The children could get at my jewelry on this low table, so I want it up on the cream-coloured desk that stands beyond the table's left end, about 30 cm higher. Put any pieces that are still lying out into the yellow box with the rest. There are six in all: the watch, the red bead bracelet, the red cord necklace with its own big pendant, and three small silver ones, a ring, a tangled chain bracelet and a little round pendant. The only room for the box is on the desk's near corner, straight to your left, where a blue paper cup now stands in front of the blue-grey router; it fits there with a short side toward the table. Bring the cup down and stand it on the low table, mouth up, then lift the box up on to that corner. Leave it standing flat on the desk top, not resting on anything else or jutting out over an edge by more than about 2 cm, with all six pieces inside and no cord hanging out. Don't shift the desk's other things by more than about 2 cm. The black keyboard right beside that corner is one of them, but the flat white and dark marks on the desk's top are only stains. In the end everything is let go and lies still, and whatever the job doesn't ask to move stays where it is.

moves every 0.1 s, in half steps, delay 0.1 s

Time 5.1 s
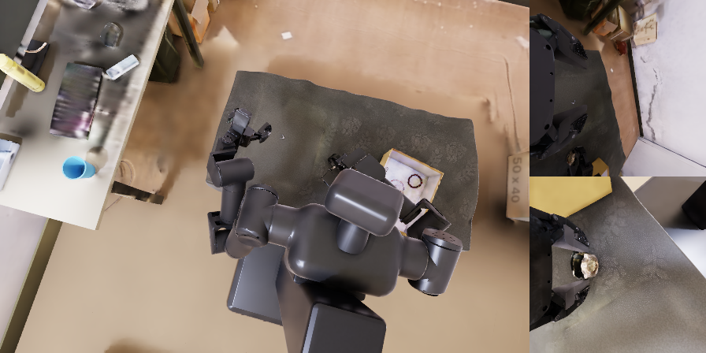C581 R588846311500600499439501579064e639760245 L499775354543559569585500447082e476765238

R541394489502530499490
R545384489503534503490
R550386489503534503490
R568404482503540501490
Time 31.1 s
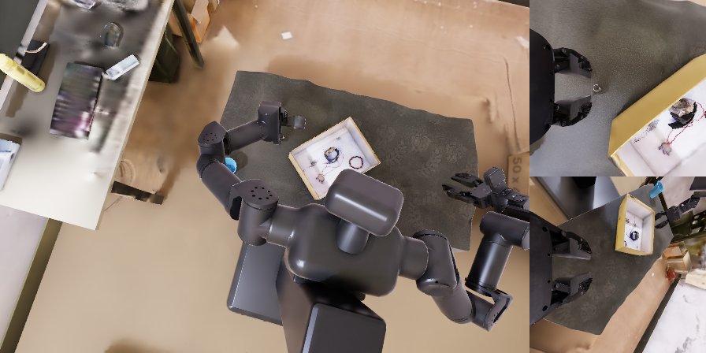C581 R678788291466582545581501559034e656741190 L522845355514599498486501401043e463739305

L507508497
L507508495
L507508495
L505510496
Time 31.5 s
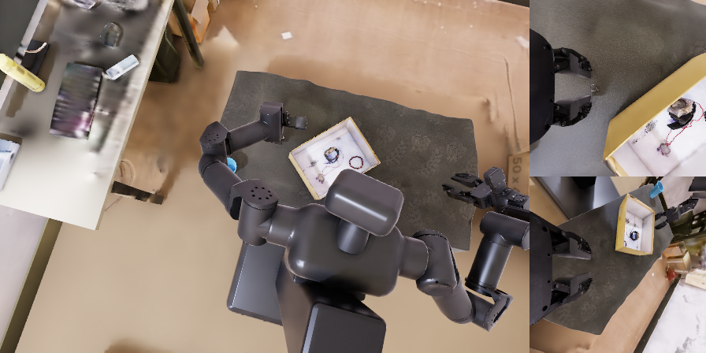C581 R678788291466582545581501559034e656741190 L524846355515599499486501401043e464740305

L506510498
L506510498
L506510498
L505510496
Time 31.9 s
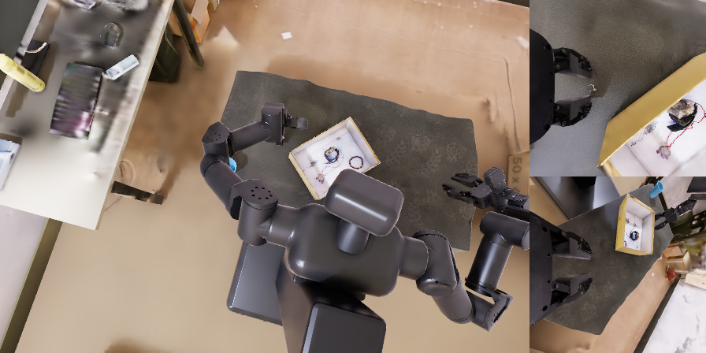C581 R678788291466582545581501559034e656741190 L525848355514599499486501401043e466740305

L501510497
L501508497
L499508498
L501508497
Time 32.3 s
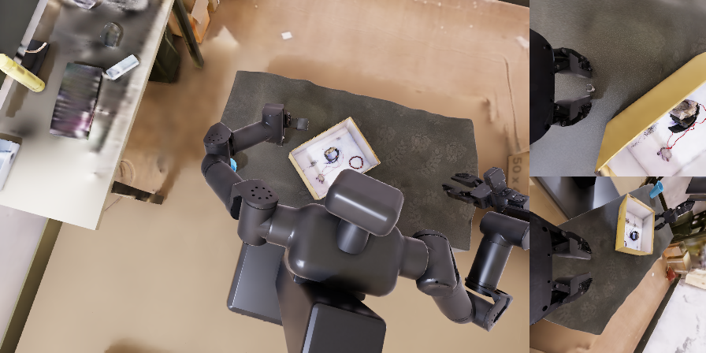C581 R678788291466582545581501559034e656741190 L525849355514599499486501401043e467741305

L499508498
L499508498
L499508498
L500508496
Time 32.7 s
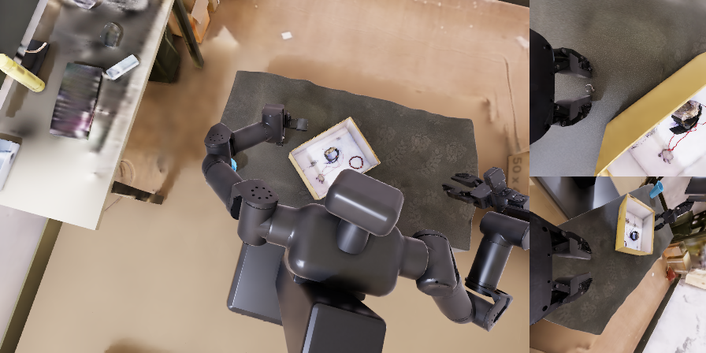C581 R678788291466582545581501559034e656741190 L525851355514599499486501401043e467742305

L500500500
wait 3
L500498500
L500494500
L500494500500500500460
L498496501500500500460
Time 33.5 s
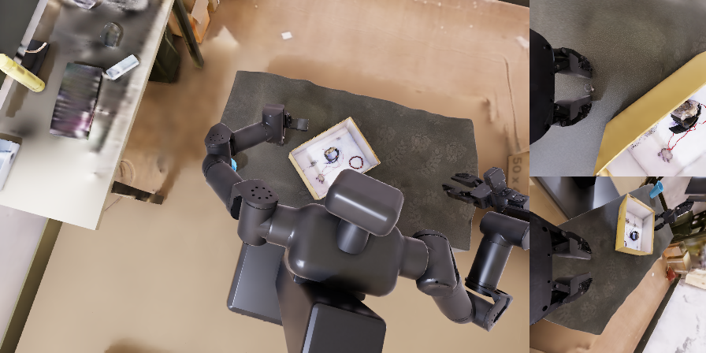C581 R678788291466582545581501559034e656741190 L526850354515599498486500401038e467742305

L497498503500500500467
L497496503500500500482
L496496501500498500482
L498498501500498500482
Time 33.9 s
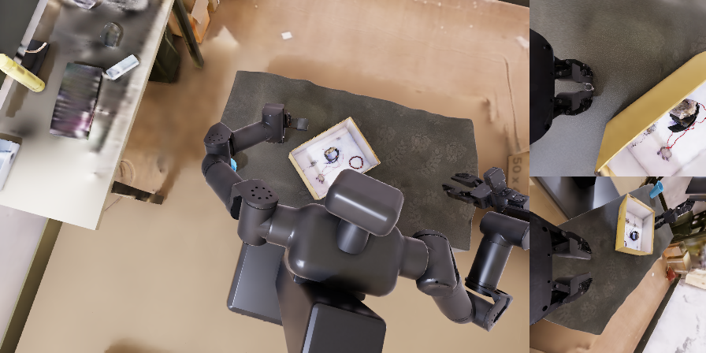C581 R678788291466582545581501559034e656741190 L525849354515599498486500401018e466741305

hold
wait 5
L501478497502494495490
L505456496503488490490
L508416493503478480490
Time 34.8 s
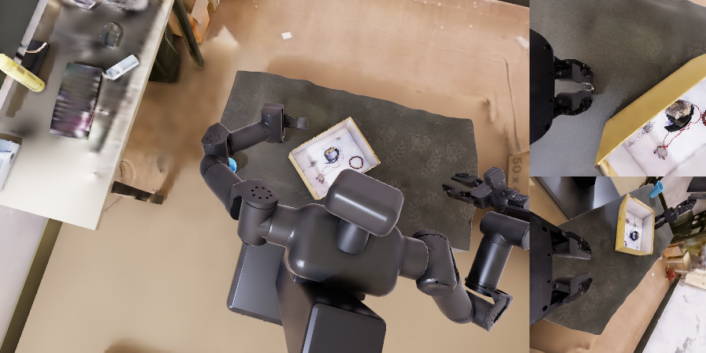C581 R678788291466582545581501559034e656741190 L525846354517599500490501401018e463740304

L513388489504470471490
L515376483505466468490
L522378474504464466490
L541400450502470471490
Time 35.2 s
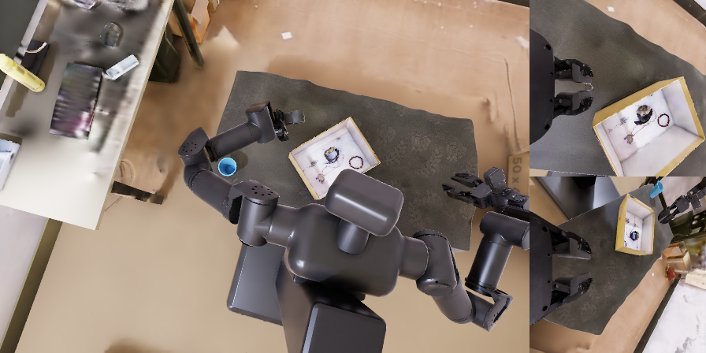C581 R678788291466582545581501559034e656741190 L529824351536593508513504401018e450736296

L556424429502476478490
L575458407502484482490e507556440
L580484401501488487490e529576437
L585498392498490488490
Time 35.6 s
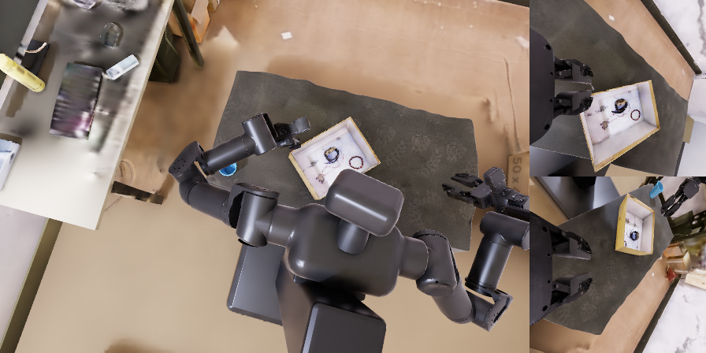C581 R678788291466582545581501559034e656741190 L541811337547587518530504405018e447741285

L584498395498490488490
L585514403498490488490
L582534408498490490490
L562564439493496505490
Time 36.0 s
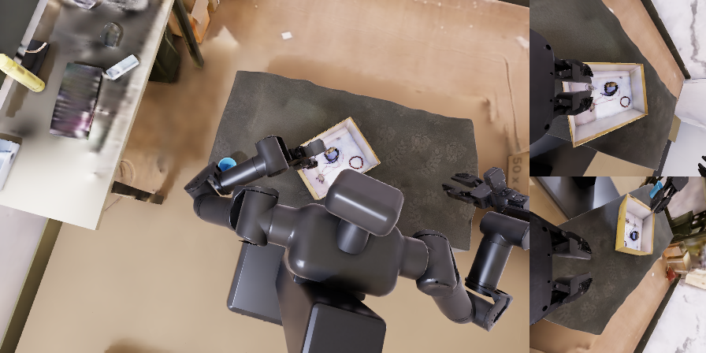C581 R678788291466582545581501559034e656741190 L557813319551583523539502408018e457755273

L546586465489500515490
L531592503492500518490
L527594504492502518490
L523584510495502515490
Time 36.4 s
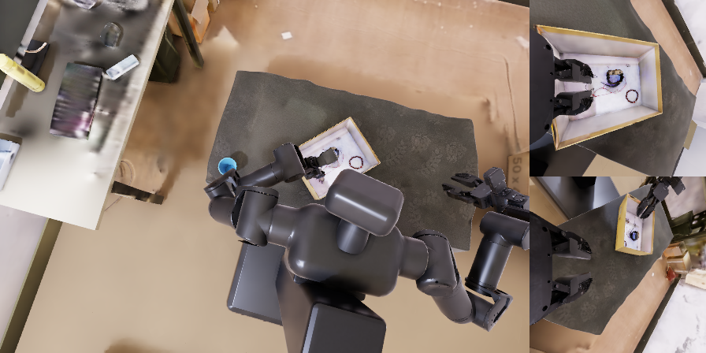C581 R678788291466582545581501559034e656741190 L565831313542589518540500408018e470763272

L524572508494502513490
L515550505497500510490
L514528503498500505490
L507514502e508498516
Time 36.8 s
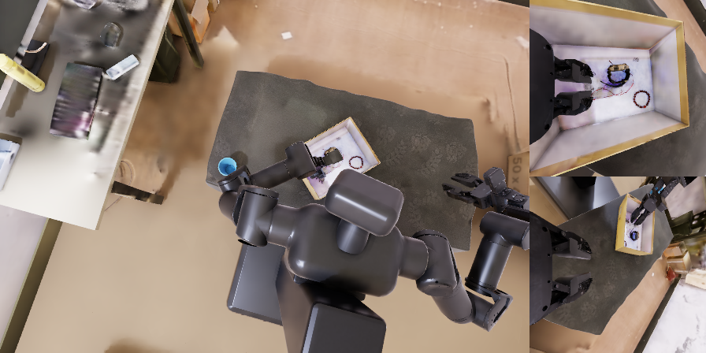C581 R678788291466582545581501559034e656741190 L568844314534593515540500408018e479765276

L506502504e499496513
L501498504
hold
hold
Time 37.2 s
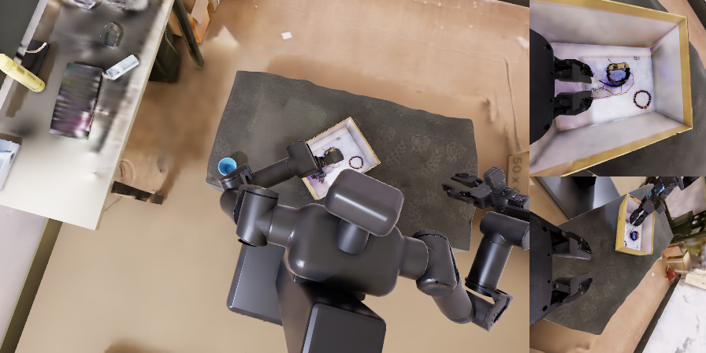C581 R678788291466582545581501559034e656741190 L569845314534593514540500408018e480764278

hold
L501500502502500499518
L501498502502500499518
L500498500500500500515
L499500498500500500507
L495478498500500496500
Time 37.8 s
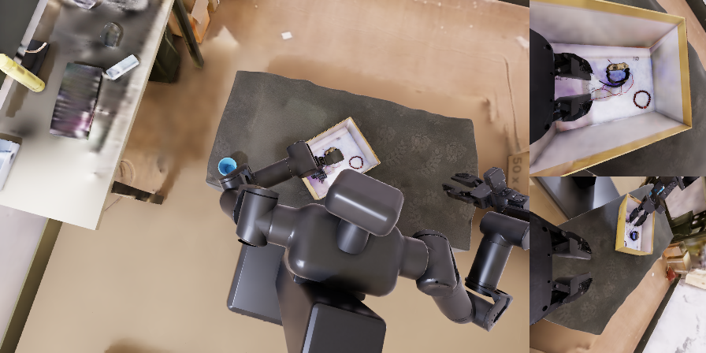C581 R678788291466582545581501559034e656741190 L569845314534593515540500408033e479764278

L492454495503500492500e465490498
L481414495508500486500
L473384491507500480500
L468376506510498477500
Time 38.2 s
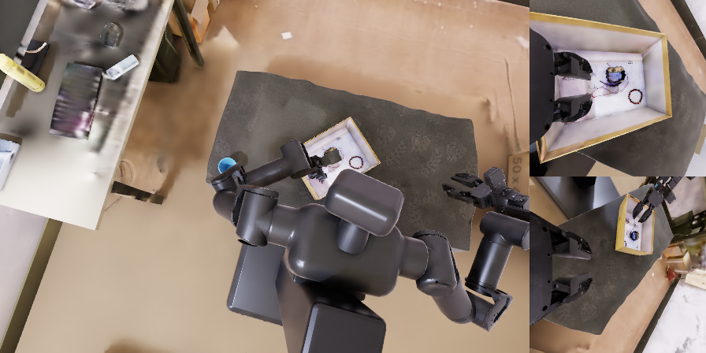C581 R678788291466582545581501559034e656741190 L567831313541589517539500408035e471762276

L466378522512498476500
L470422572511492479506
L474468615510484481506
L473498624509484486508
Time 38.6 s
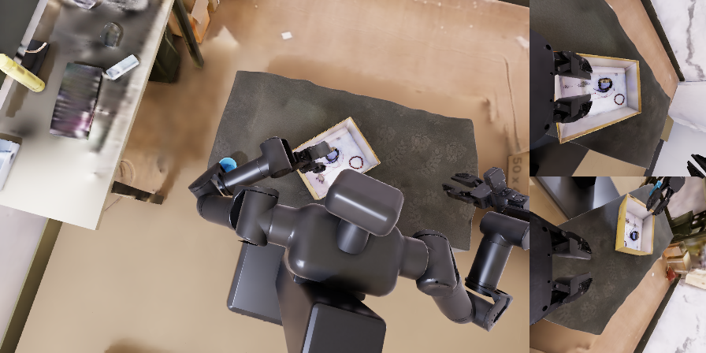C581 R678788291466582545581501559034e656741190 L562812322555580525543500409037e457755274

L478504609508488488505
L485506577506490493500
L489502549503494497500
L497500520
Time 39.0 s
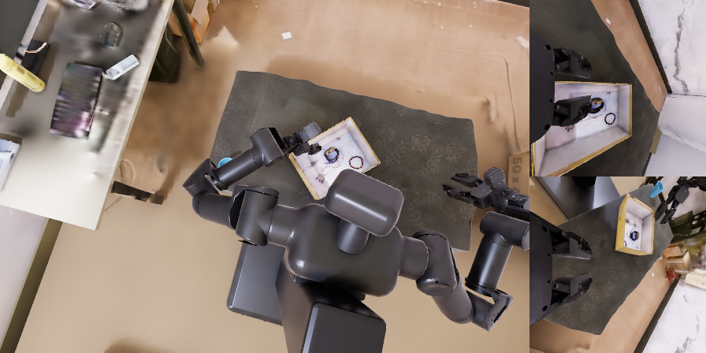C581 R678788291466582545581501559034e656741190 L558812341558574533550500413043e454752276

L500496511e505506496
L500498504e504506494
hold
hold
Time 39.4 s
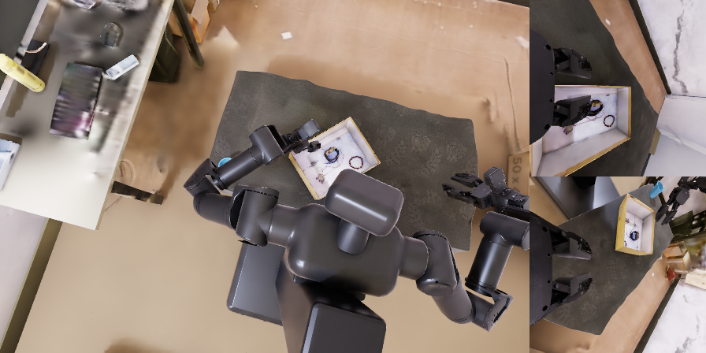C581 R678788291466582545581501559034e656741190 L558812343558574534550500413043e455753276

hold
L508516505
L515532511
L521550515500500500491
L525560520500500500491
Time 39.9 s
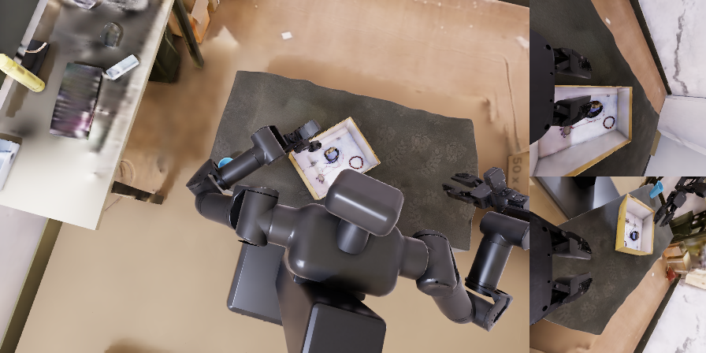C581 R678788291466582545581501559034e656741190 L559817345558573534550500414042e457754277

L529566519500502500486
L529564519500502500490
L521550515500502500491
L515534511500500500494
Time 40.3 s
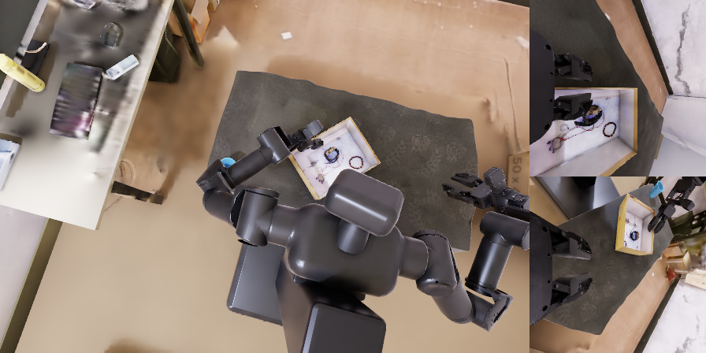C581 R678788291466582545581501559034e656741190 L564829349559573534550500413029e464758278

L507514508500500500472
L504502500500500500474
L501498502500500500483
hold
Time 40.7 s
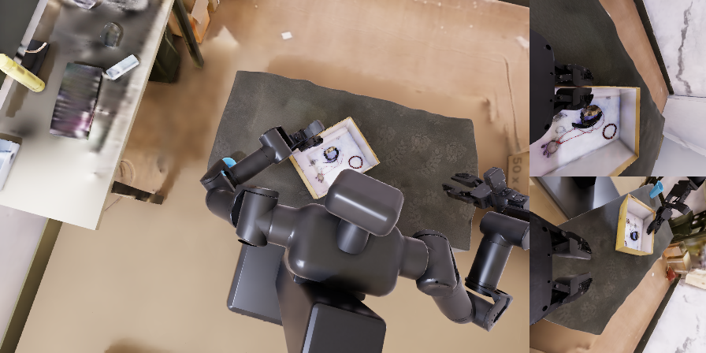C581 R678788291466582545581501559034e656741190 L566832349559573534550500413004e466759279

hold
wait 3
L501484502
L501470502
L500432504
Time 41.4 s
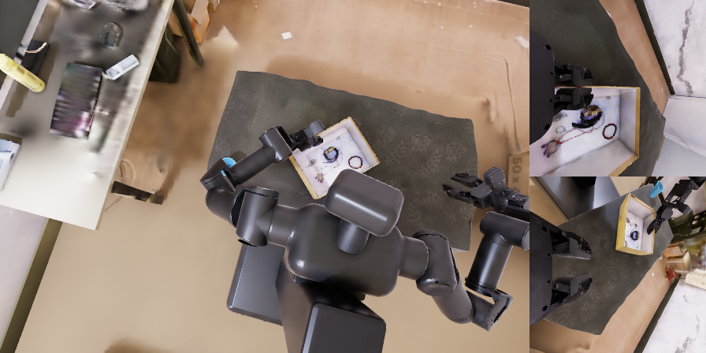C581 R678788291466582545581501559034e656741190 L565831349558574533550500413004e466758279

L499400509501496497497
L493372520503484497497
L483362524503472497497
L488388520502476495497e541528480
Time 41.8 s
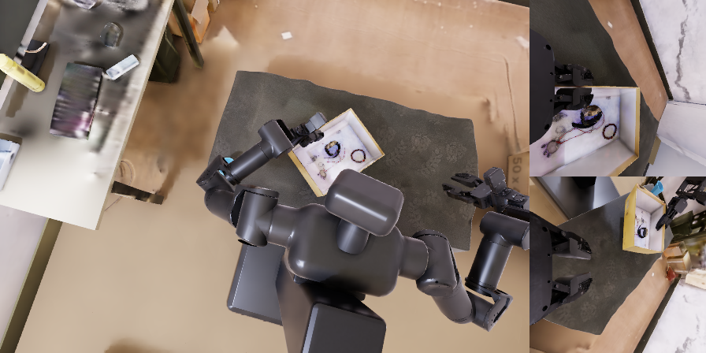C581 R678788291466582545581501559034e656741190 L562812351554575538557501418004e465758280

L496422512502484495497e540524487
L498462505501492497497
L504484500
L504496499
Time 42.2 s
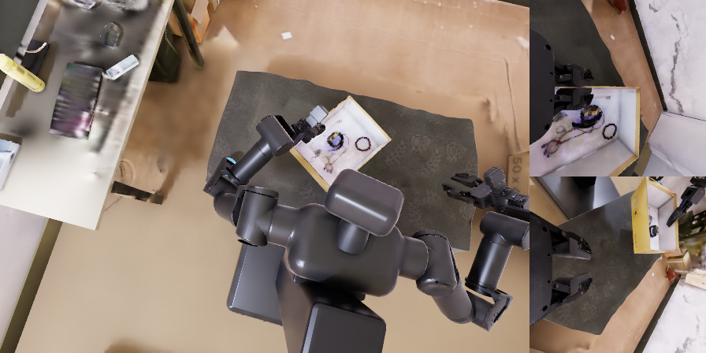C581 R678788291466582545581501559034e656741190 L561799353551574544565501424004e471761278

L504494500
L504494500
L504496500
L504496500
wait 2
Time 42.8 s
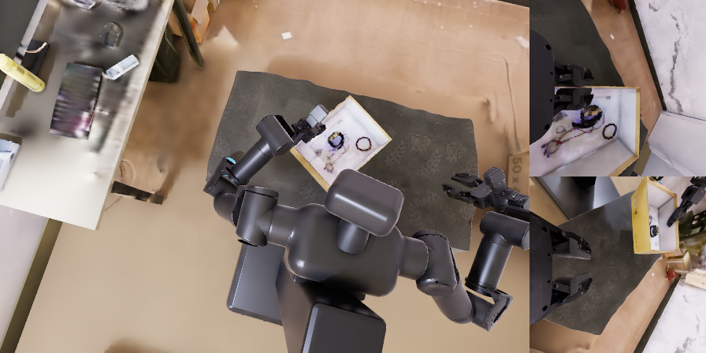C581 R678788291466582545581501559034e656741190 L561799353551573544565500424004e471761278

hold
L488486509
L475474518
L444448543501496502497
L420428559501494502497
L405410571504494499497e450452547
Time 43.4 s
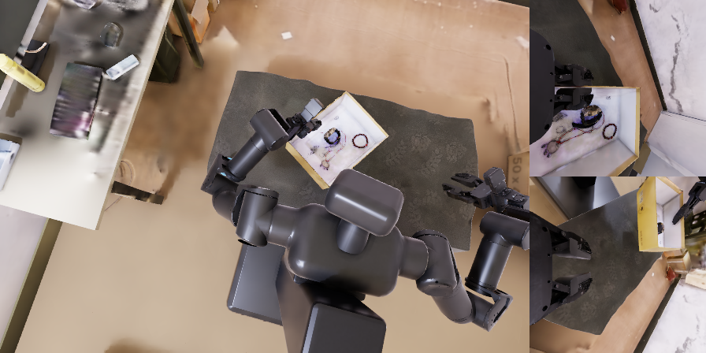C581 R678788291466582545581501559034e656741190 L554792357551574543565499424004e468758282

L401408571504494499497e437440548
L394412569503492501497
L392412565501492502497
L389414562501488502497
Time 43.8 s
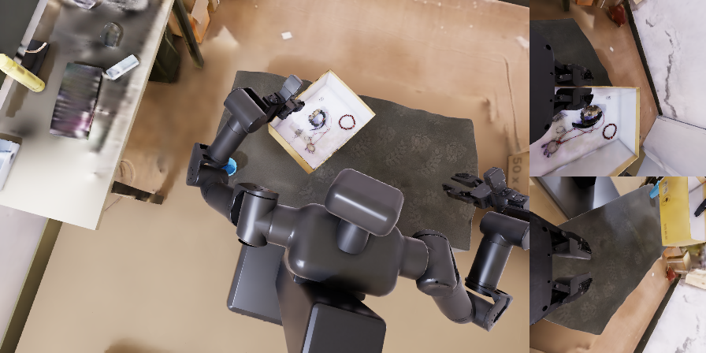C581 R678788291466582545581501559034e656741190 L535774370550574545567499426004e458747290

L386414561503482501497e439424519
L383418552503480501497
L379420547503480501497
L375426538500478500497
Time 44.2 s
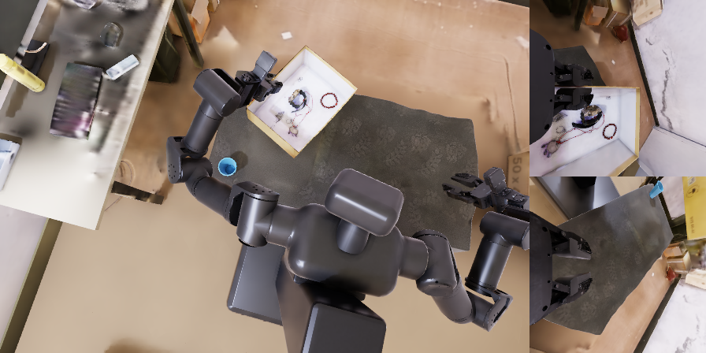C581 R678788291466582545581501559034e656741190 L512757380545573551575500434004e446733294

L369430532500478500497
L362440519500478500497e439430459
L359450507501478502497
L356464493499474503497
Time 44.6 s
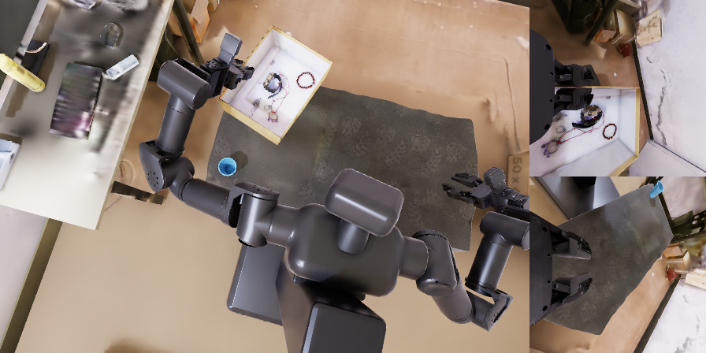C581 R678788291466582545581501559034e656741190 L486743385538573557584500445004e436720289

L354468488500468500497
L353474480500464500497e469474441
L352478473498464501497e470470439
L354486466498464501497
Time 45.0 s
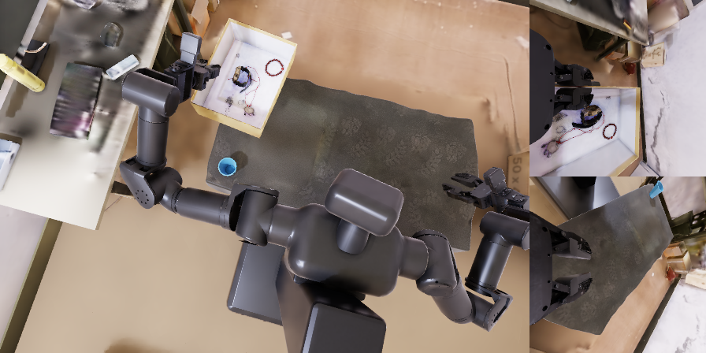C581 R678788291466582545581501559034e656741190 L457737382524573564594500465004e429715278

L354490462499464503497
L360494453498466501497
L360496449498466501497
L359498441500466500497
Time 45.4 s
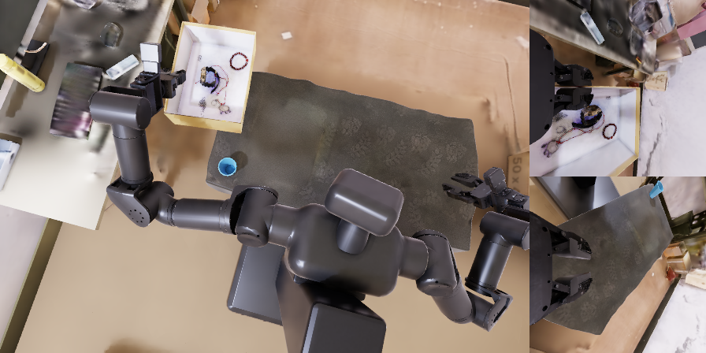C581 R678788291466582545581501559034e656741190 L429734374508573568599500488004e426712267

L363498435500468500497
L369498428498468501497
L372498423498468501497
L375498415500462500497
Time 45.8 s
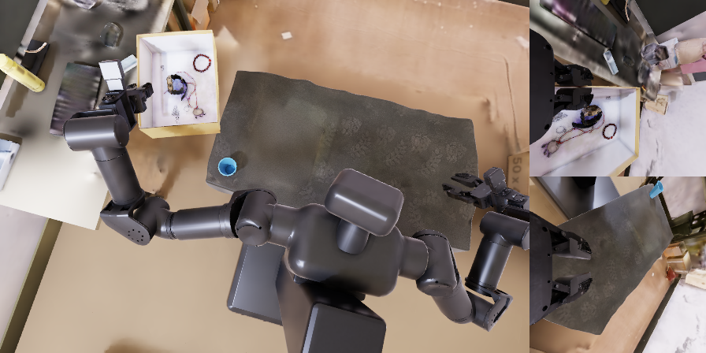C581 R678788291466582545581501559034e656741190 L402733361492573568599500511004e424711256

L379498409500458500497
L386500405499460498497
L391500401499460498497
L395502395499460498497
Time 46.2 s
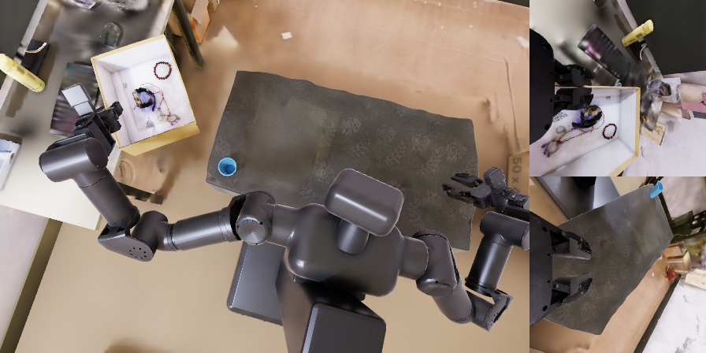C581 R678788291466582545581501559034e656741190 L378733343474573563592500538004e425710246

L400502391500462500497
L403502387498462501497
L405502387500462500497e508484454
L407502386500462500497e508480454
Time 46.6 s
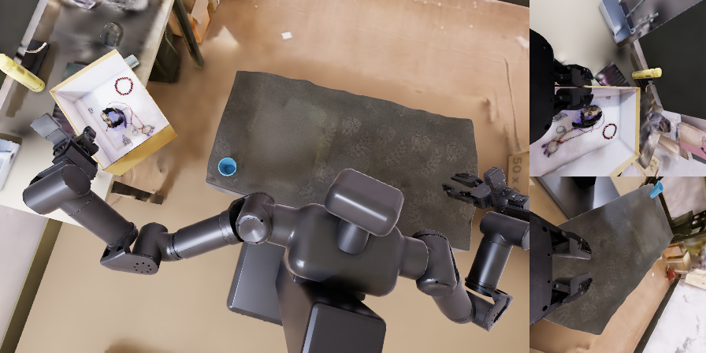C581 R678788291466582545581501559034e656741190 L358733321458573554578500562004e426710237

L405502382497462499497
L408502383499462498497
L407500386500462500497
L408502383498462501497e503462475
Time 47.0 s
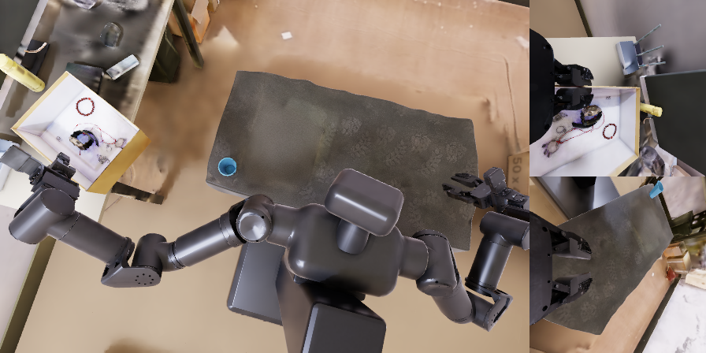C581 R678788291466582545581501559034e656741190 L339734297445573540559500581004e427706231

L408502385500462500497e503454480
L414520383498464501497
L423538388498466501497
L446556416497476499497
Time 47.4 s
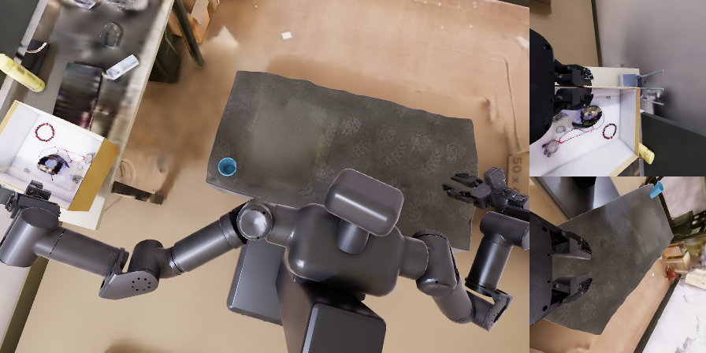C581 R678788291466582545581501559034e656741190 L320736275436573525536499593004e428701228

L465564438497484499497
L483550466499492498497
L490536474499494498497
L494516490
